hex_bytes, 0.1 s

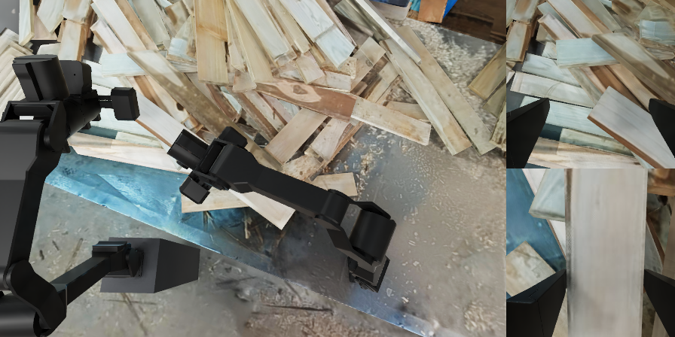R -103 697 242, -24 88 40, 60 -19 78, 62. L -318 554 350, 1 67 74, 100 1 -2, 86. Camera 818, 1 95 31, 100 -1 0

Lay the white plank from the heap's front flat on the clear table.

7ED8327AF80C809801700800800800800800800000
